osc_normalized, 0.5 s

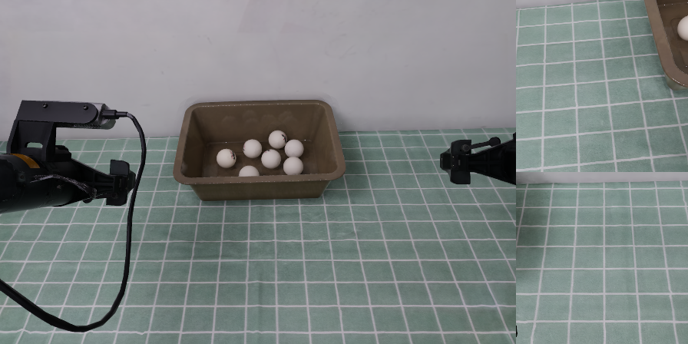R 369 -286 196, 72 0 -69, 0 -100 0, 99. L 355 258 191, 70 -8 -71, -11 -99 1, 99. Camera 10 22 557, 69 2 -72, 0 -100 -3

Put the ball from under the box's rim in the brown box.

[-0.015, -0.024, 0.000, 0.000, 0.000, 0.000, -1.00, 0.000, 0.000, 0.000, 0.000, 0.000, 0.000, -1.00]
